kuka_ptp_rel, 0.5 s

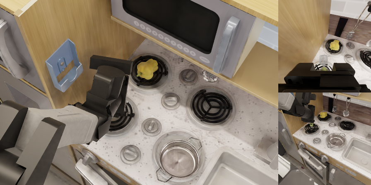R joints 10 96 38 18 -10 -9, 379 87 61, 72 30 -63, 39 -92 1, 15. Camera 17 -231 920, 42 29 -86, 56 -83 0

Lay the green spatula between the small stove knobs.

PTP_REL {A1 -8.34, A2 2.44, A3 3.55, A4 -3.61, A5 -10.21, A6 -12.59}
GRIP(0.0)
